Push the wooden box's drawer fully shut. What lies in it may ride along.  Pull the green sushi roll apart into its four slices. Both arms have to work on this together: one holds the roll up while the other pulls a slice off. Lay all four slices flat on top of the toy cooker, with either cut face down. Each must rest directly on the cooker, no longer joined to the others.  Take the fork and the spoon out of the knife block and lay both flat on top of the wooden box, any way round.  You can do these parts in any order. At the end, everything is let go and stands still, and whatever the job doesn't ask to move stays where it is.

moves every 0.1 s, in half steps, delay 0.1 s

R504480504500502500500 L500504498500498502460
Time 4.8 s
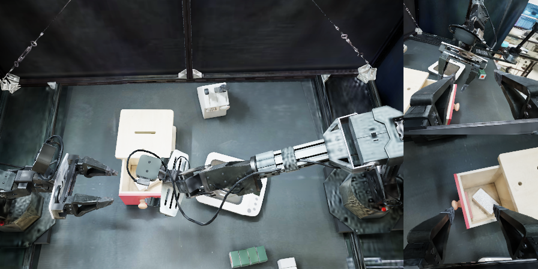C564 R467718320434574516519496598066 L451688308600507499502466406065

R510464509500506500500 L500510498500494504460
R527452526502518504500 L498512494500494506460
R540438540502528508500 L498516494498492506467
R538452534502524508500 L498512500498492504480
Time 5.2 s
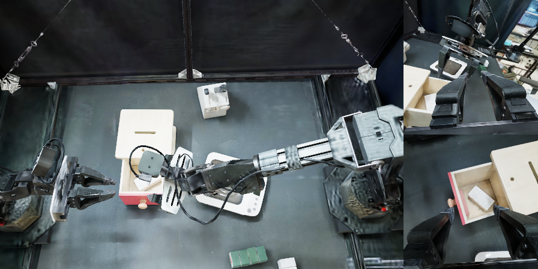C564 R470716323437575521527496596066 L451690307600510502505467406012

R542466540504526506500 L498514498498492506500
R551472549504532506500 L498518500500490508500
R540476538504524506500 L500514496500494506500
R544482543506526506500 L498516494500490506500
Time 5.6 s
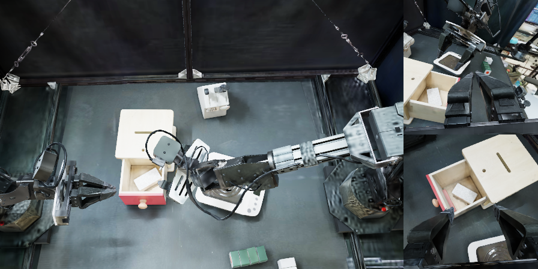C564 R478713330440573533544496590066 L450693307599514506511466406000

R549492551506532506500 L498522496499484510500
R540490542504526506500 L499514488500490508500
R539496546504526506466 L499520488499484510500
R547504555504532506466 L496530492501476514500
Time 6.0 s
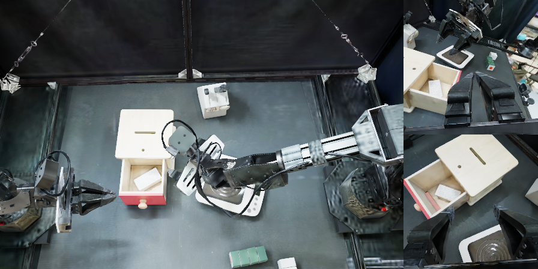C564 R486713337445571543559496581060 L450697306597520514520467408000

R539502548504526504478 L497524484503484512500
R539508550506528504495 L497530484503480514500
R543512555506532506500 L497538490501472518500
R537510548504526504500 L497530486501478514500
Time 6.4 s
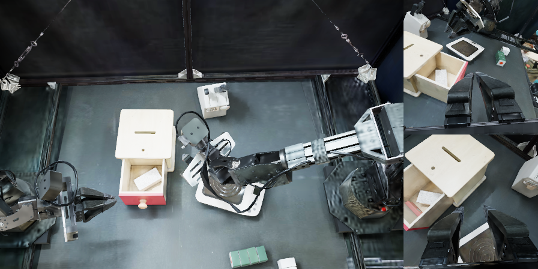C564 R493716344452569553572497569032 L449704304592529527535472411000

R533514554504526502500 L497532486499478514500
R537520562504532504500 L497540488499472516500
R531522550504526502500 L499532488499478514500
R531526556506528500500 L499534488499476516500
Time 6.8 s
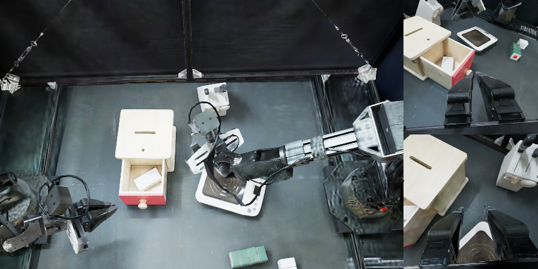C564 R499719353460568562584500555032 L448711302583538541551477417000

R530530564506532500500 L500540492499472518500
R527526554504528500500 L502530494499478514500
R523522559504528502500 L506534496499478514500
R517520561504528502500 L508538502501474516500
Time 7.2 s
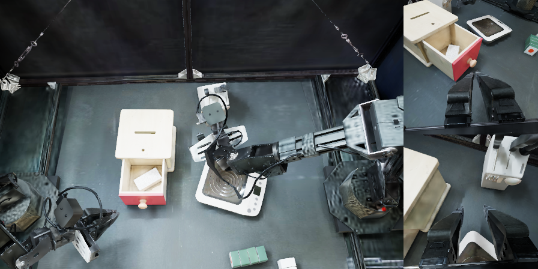C564 R504724362471567569592500539032 L448718300572547551564484425000

R511514555504526502500 L508532502499476514500
R505506546504520502500 L512530507499478514500
R502502532504516502500 L514528509499480514500
R499500526504512502500 L516526509499480512500
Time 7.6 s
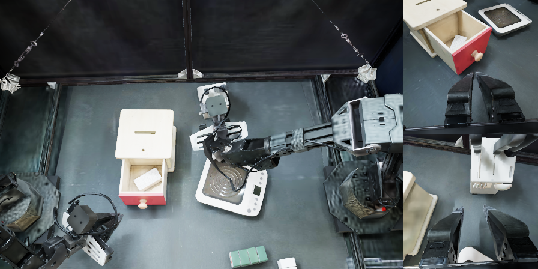C564 R506727370480566573597500526032 L449725301559553561575492435000

R499500522504512502500 L514520507499484510500
R499498518502508502500 L510510503498490506500
R497494512 L510506505498492504500
R496494506 L512506505498492502500
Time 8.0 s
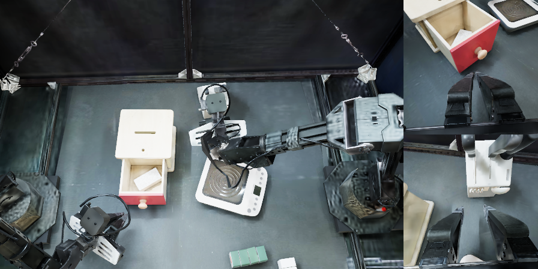C564 R507728373484565574598501521032 L451730302550556566581497441000

R496496504 L514506507498492502500
R498496506 L512506507498492504500
R496494504 L512506507498492504500
R496494504 L512504505498494502500
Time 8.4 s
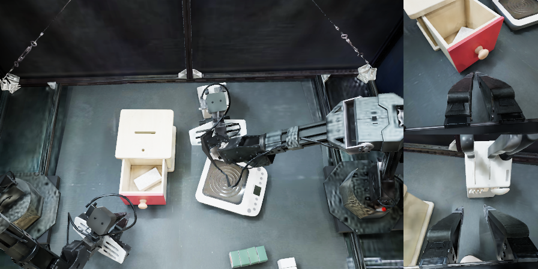C564 R507727374484565574598501520032 L452732303545557569584500445000

R498496504 L510498503
L506494500
L506492500
L506492498
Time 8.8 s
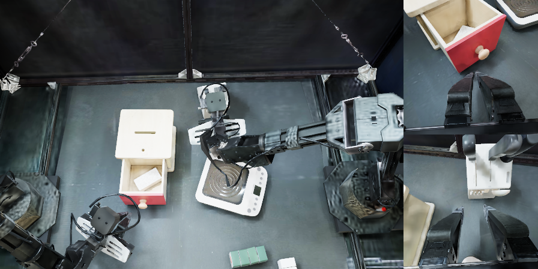C564 R506727374484565575598501520032 L453733304543558569585501447000

L506492500
L504494500
L504494498
L502494498
L502494498
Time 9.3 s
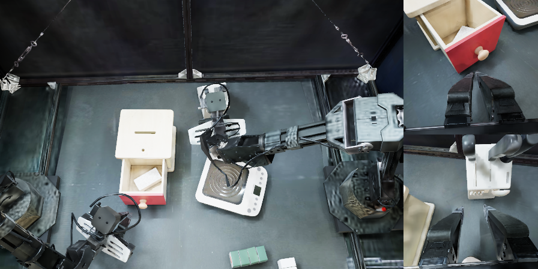C564 R506727374484565575598501520032 L453733304543558569585501447000

L502496500
hold
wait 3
R504500506 L499496516500498500500
R507502510 L498494532500494500500
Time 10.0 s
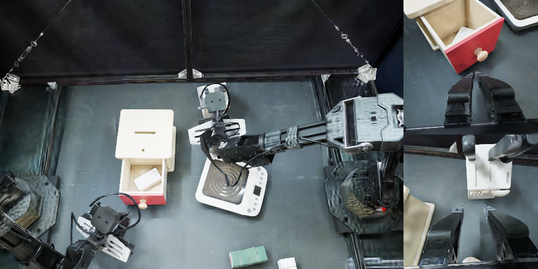C564 R506727374484565575598501520032 L454732304543558569585500447000

R507502518500498500500 L497494552
R507502518 L494498564
R505500522 L492500576
R503502522 L489504582
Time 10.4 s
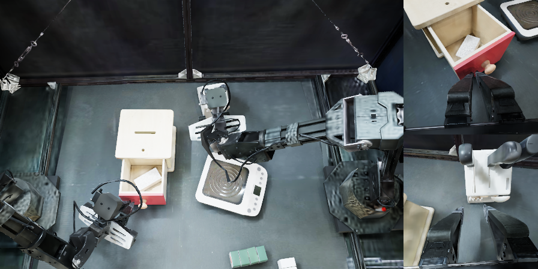C564 R506727377483565575598502520032 L455730312542558570586498449000

R501502522 L489504588
R497502522 L489506588
R497500514 L490506578
R498500506 L490506572
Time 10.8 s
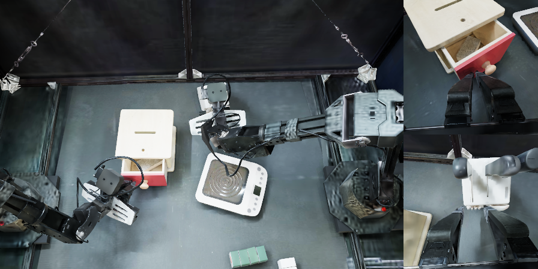C564 R506727381484565575598502520032 L454730326542558570586498449000

L489506555
L490506543
L490506533
L490506531
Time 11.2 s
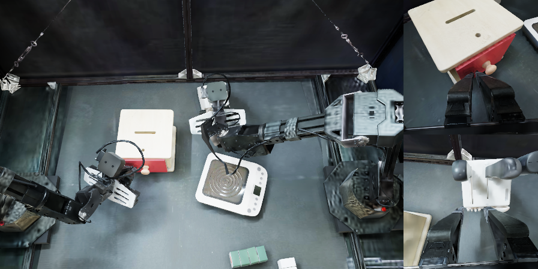C564 R506727381484565575598502520032 L454730335542558570586498449000

R498500500500498498468 L491508520
R498500500500498498468 L491506512
R500500500498500500480 L490508505
R500500500500500500480 L490508505
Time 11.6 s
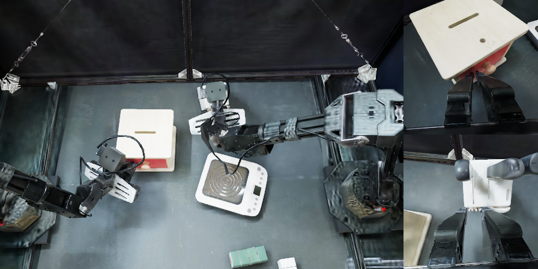C564 R506727381483565574598501521021 L454730338543558569586498449000

R500500498500500500480 L490506505
R505488490 L491502483
R505474482 L490496463
R506454468 L497488442502508498540
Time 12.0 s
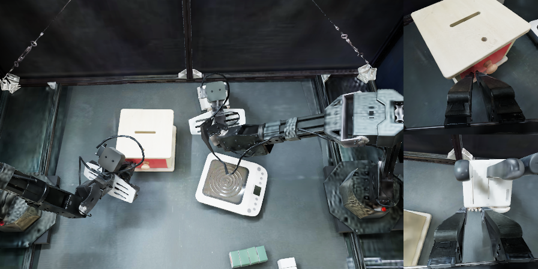C564 R507727381484565574598501520021 L453730337541558570586499450000

R504438458 L504480424504520492540
R505426448 L506476434507528486540
R507424444 L501478452509532486524
R504440456 L499486474507524490511
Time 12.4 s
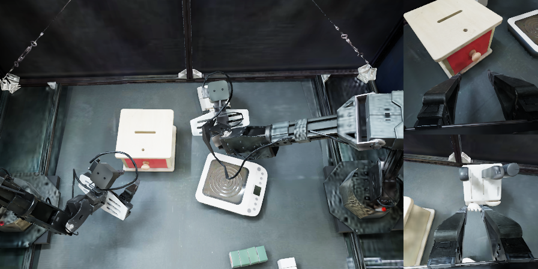C564 R508718376485565574598500520021 L453727326552554566580497440047

R495450448 L499484480509526490500
R490452437 L499480480509530488500
R487458441 L499484482507526490500
R467454448508498506490 L501484484507524490500
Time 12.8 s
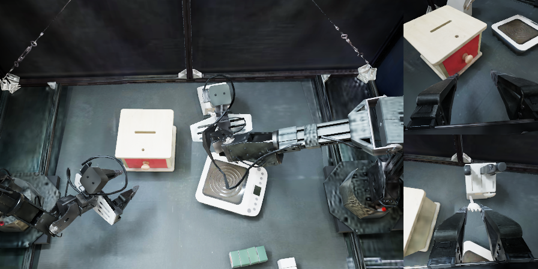C564 R508711367485565575598500520021 L453723324565547559569495428053

R448452457516498507490 L499484490506524492500
R436452456520498505490 L501480488509526490500
R454470467514498505490 L499488490504518494500
R448478471516498505490 L498490492504518494500
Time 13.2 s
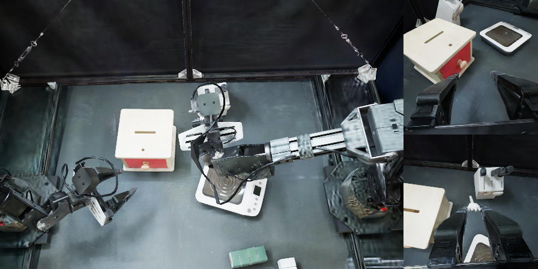C564 R500704361483559579598500521021 L453720322576540551558494419053

R433476478520500507490 L498486496506520494500
R421474476524498505490 L498484498506522492500
R439478475518496505490 L498490496504518494500
R439486477520498505490 L498490496504516496500
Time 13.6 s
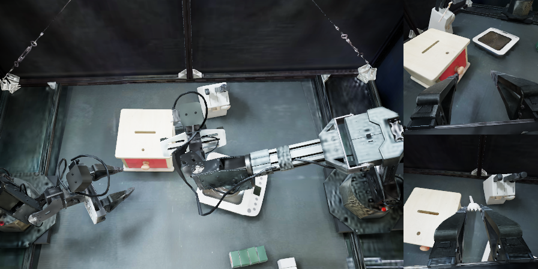C564 R490701358482549585598500520021 L452716322583534543548494412053

R429488480522498507490 L498490496506518496500
R417492479524498507490 L498488496506520494500
R441490481518498507490 L500492498504514496500
R441494481518498505490 L498494498504514498500
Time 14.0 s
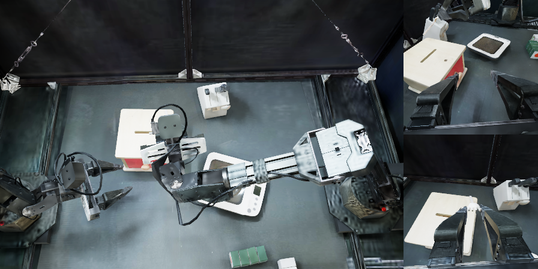C564 R478701356481538590598500521021 L452713322589529536539495408053

R431498480520498505490 L498492494504518496500
R429500478520498505490 L498494496504516496500
R437500478518496505490 L500494498504514496500
R445496479514496507490 L498498494504514498500
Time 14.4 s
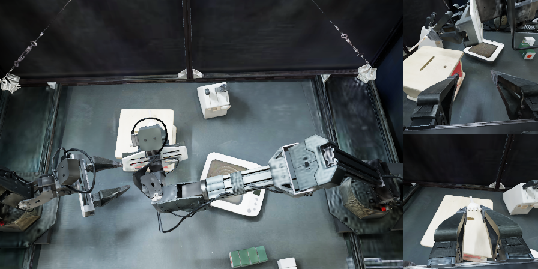C564 R467703355480528594598499521021 L452710322593525528530496405053

R453496481512498505490 L498500496502512500500
R461494484512498505490 L498502496502510500500
R469494484510498505490 L498502496502510500500
R475488483508498506490 L500502494502510500500
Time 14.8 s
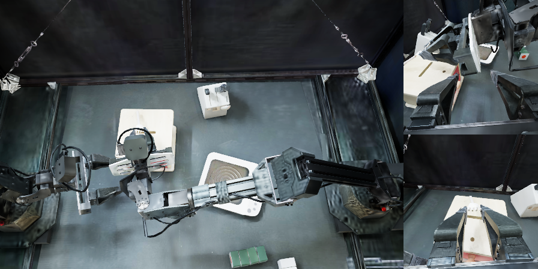C564 R459705354480522596598499521021 L452708322595522522524497403053

R479488483506496504490 L500504496502508502500
R481488485506496504490 L500504496502508502500
R481488485504496504490 L502502494500508500500
R483486483504496506490 L504494494502510496500
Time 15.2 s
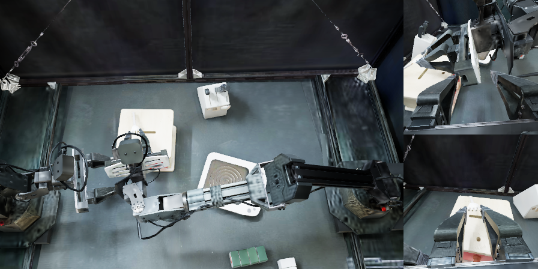C564 R457706354481519596598498520021 L451708322596521519520498402053

R487484481502496506490 L507486490504514494500
R489482481502494506490 L509486490504512494500
R487484479500494504490 L511488489504510496500
R487486479500494504490 L511488491502506496500
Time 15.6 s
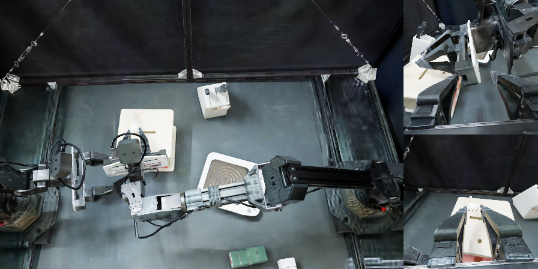C564 R456706354482518597598498519021 L450708323597520515516499401053

R487488479500492506490 L511488491500504496500
R489488479500492506490 L511490491
R487490479500492506490 L513490491
R489486479500492504490 L513488491500504496500
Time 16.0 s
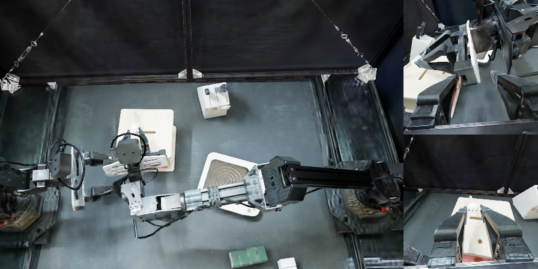C564 R456706354482517597598498519021 L450708323597520515515499401053

R489486477500492504490 L513488491500506496500
R489486477500492504490 L513488491500506496500
R489486477500492504490 L510490493
R493484478500496504490 L510492501
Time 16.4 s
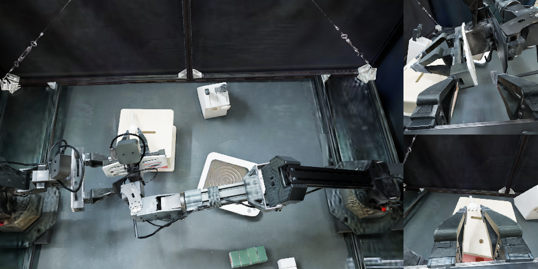C564 R455706354481517597598498520021 L450708321597520512512500401053

R495486480 L510492501
R497486482 L508494502
R495488482 L504498502
R493488482 L504496502
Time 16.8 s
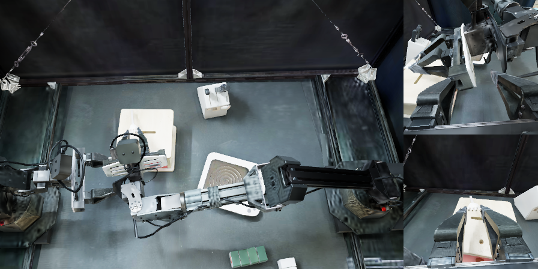C564 R455706354481517597598498520021 L451708321597519512512499401053

R493488482 L504496502
R493490482 L504496500
R493488482498494504490 L504496502
R493490482500494504490 L504496502
R493488482 L504496502
R493488482 L504496502
R495490482 L504498502
R495490482 L504496502
R495490484 L504498502
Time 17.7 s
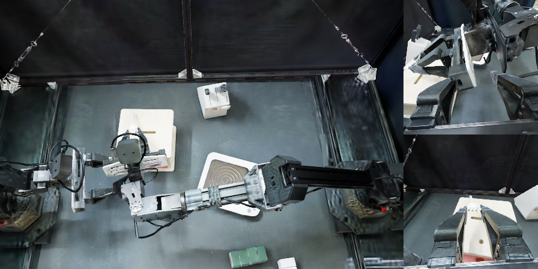C564 R455706354481517597598499520021 L451708321597519512512499401053

R493490482 L502496502
R493490484 L502496502
R493490482 L502496502
R495490484
R493490482 L502498502
R493488484
R493490482 L502496502
R493490482 L502498502
R493490482
R493490482
R493490482 L484504501500498504500
R493490482 L466508502499496510500
R495492484 L448516499497494514500
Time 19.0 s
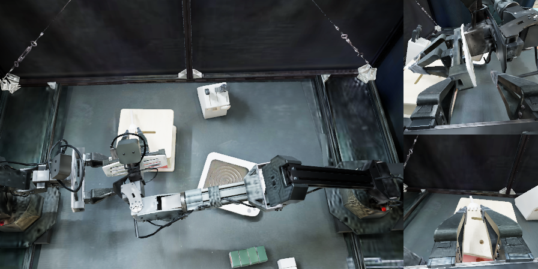C564 R455705354480517597598499521021 L450707321597520512512499401053

R499494486 L438528497497494518500
R502494498 L444534469497508518500
R507492520 L453536445495520518500
R507492524 L468528426497530512500
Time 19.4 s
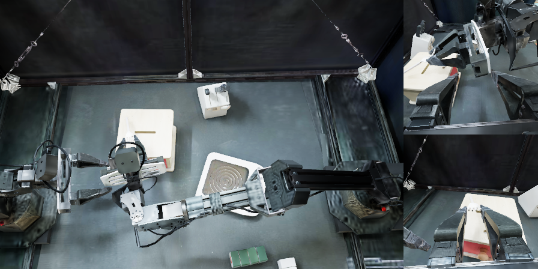C564 R454705348476517596597500525021 L442706319596524512513499401054

R505496520 L479524415499536510500
R505496520 L488522435502528506500
R504498506 L488520435502528506500
R503496490 L488518427502530506500
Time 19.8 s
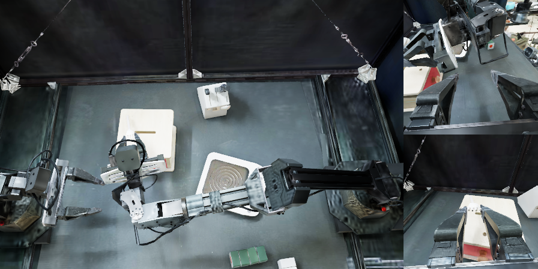C564 R454705350477517596597500523021 L440706307597525494494498400054

R499500482498498500490 L490518437502526506500
R499518484 L490518433502526504500
R497534486 L492514427502528504500
R497532486 L492514437502526504500
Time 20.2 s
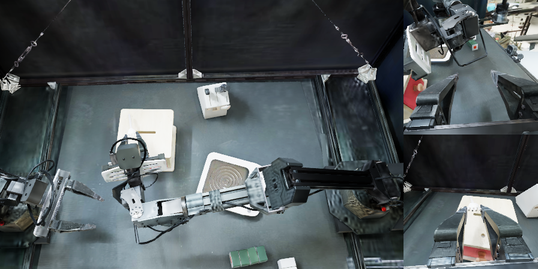C564 R455705351478517596598501522021 L439706296595524478478499402054

R497534486 L492510433502526504500
R497542486 L494510432502528502500
R495550484 L494506430502530502500
R497556486 L495506444504526502500
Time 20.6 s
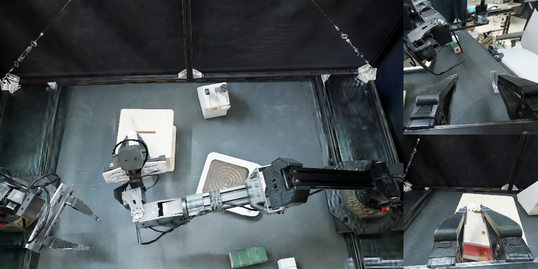C564 R455707351478518596598503522021 L438706284590524463462498407054

R497552486502498494490 L496510470506516502500
R497544486502498494490 L497512488506508502500
R497534486502496494490 L496512498
R497530486 L498512500
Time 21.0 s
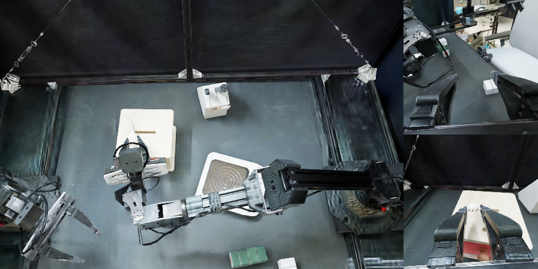C564 R455710350478517596598502522021 L437705279586524455454499411054

R497532486500498494518 L496514500
R497532486500498494518 L496512498
R499528488500498496514 L496510498
R498510492 L498508500
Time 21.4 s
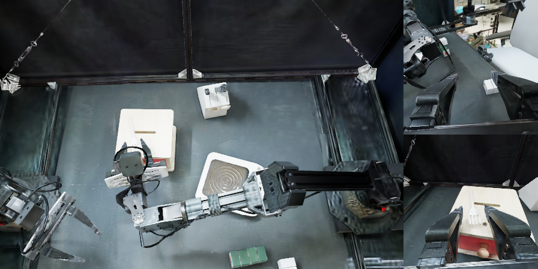C564 R455713349478517596597501523036 L437706279586524456454499411054

R498500496 L498508500
L498506502
hold
R503488484
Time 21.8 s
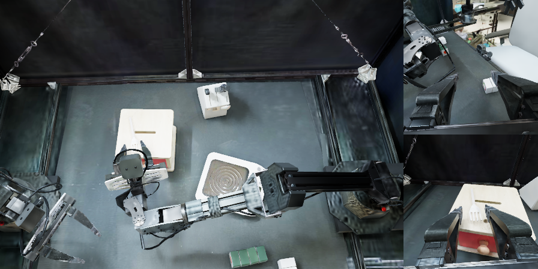C564 R454714348477517596597500523037 L437707279586525455454499411054

R508476470
R525460477494500500508
R541450488490500499508
R560442509484500501505
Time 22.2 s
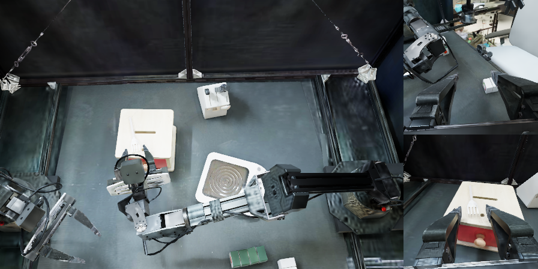C564 R457713345477519596597498523042 L437707279586525455454499411054

R573450526482502499500
R557464527486502499500
R562478534486502499500
R572492538484502499500
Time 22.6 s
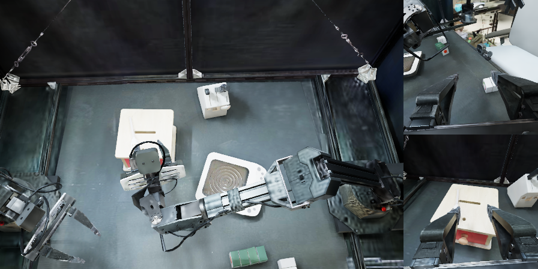C564 R467707346477527593597499524044 L437707279586525455454499411054

R572492540482504499500
R576500540484504499500
R580512541482504499500
R582518539482504497500
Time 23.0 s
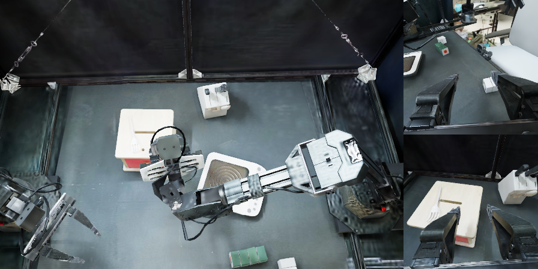C564 R479708350478536590597500524044 L437707279586525455454499411054

R562512532488504497500
R560518533488504499500
R566526536486502499500
R576530542484504497500
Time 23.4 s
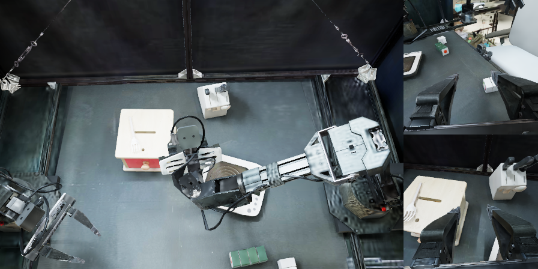C564 R489712354478544587597501524044 L437707279586525455454499411054

R560522537488504497500
R560526539488504497500
R566530542484504497500
R573534548484504497500
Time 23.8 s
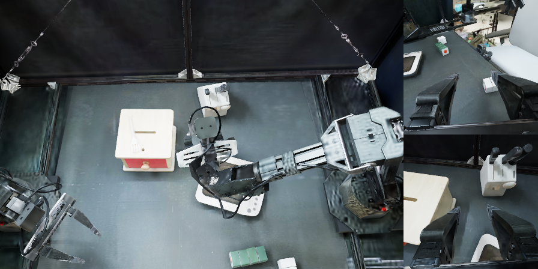C564 R499717359479551583597501524044 L437707279586525455454499411054

R560528541488504497500
R554526541488504495500
R546522537490504497500
R546522539490504497500
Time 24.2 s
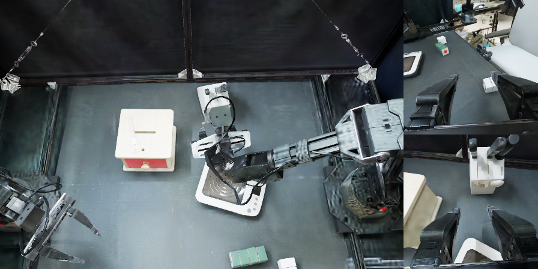C564 R508721365480558579597502523044 L437707279586525455454499411054

R542518534492502496500
R534516528492502496500
R525512519494502496500
R523510517
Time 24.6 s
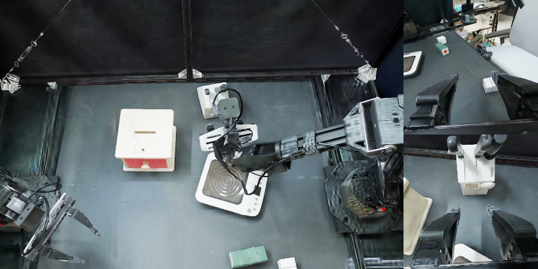C564 R513723369481561577597503522044 L437707279586525455454499411054

R523510517
R523510519496502498500
R525508521
R525508521496502498500
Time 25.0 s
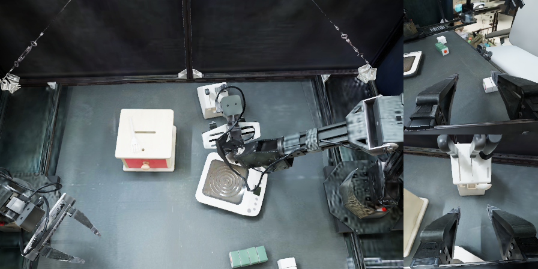C564 R515724371481563575597503522044 L437707279586525455454499411054

R521508517
R517508513
R516506509
R514504509
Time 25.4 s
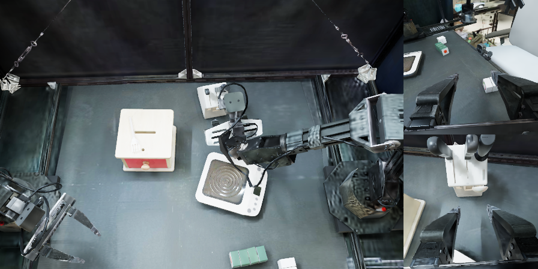C564 R516725373481564575597504522044 L437707279586525455454499411054

R514506509
R510502509
R506502504
hold
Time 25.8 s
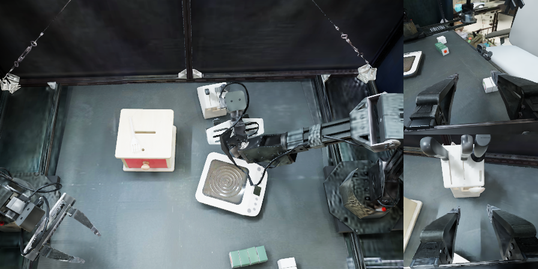C564 R517725374482564575598502522044 L437707279586525455454499411054

hold
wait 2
R502502506498502498500
R501506514
R499506520
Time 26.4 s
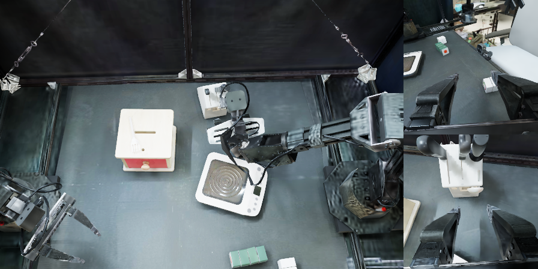C564 R518726374483565574598501521044 L437707279586525455454499411054

R497508522498500500500
R495508522
R493508524
R489508525
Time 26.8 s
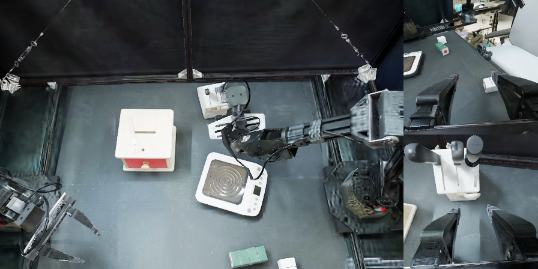C564 R519726378483565574598502521044 L437707279586525455454499411054

R486506527
R486506529
R486504529
R489504519
